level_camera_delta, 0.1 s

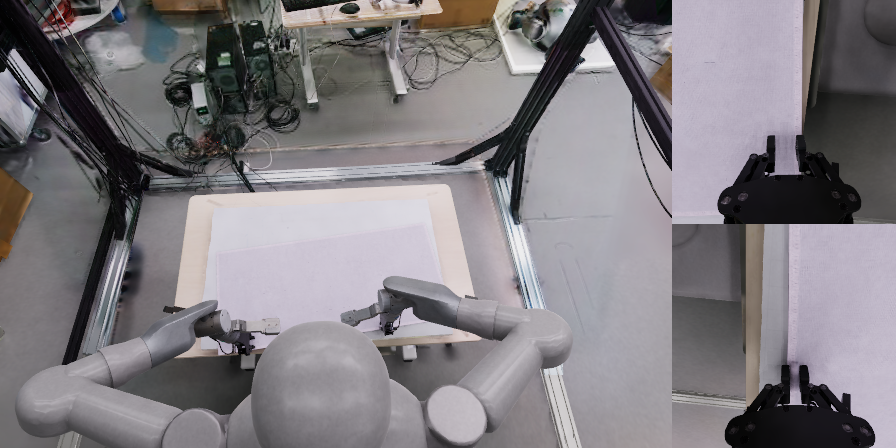R 149 1275 339, -3 100 -1, -16 1 99, 9. L -261 1266 285, 21 98 4, 13 1 -99, 21. Camera 1293, 0 88 48, 100 0 0

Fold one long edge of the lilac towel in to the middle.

R500500500500500500491 L498502496499499500502
